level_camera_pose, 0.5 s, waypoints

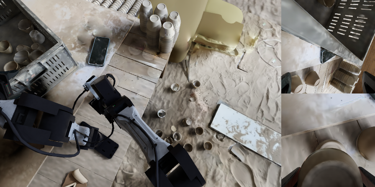R -167 705 231, -47 79 41, 66 1 75, 66. L -424 568 232, 14 66 74, 5 -75 66, 88. Camera 785, 0 94 33, 100 0 0
R458676308453579541566501575066 L394642308514566574505425566088

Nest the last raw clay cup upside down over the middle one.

R459677307454579540567501575062 L392642308512567573509426566088
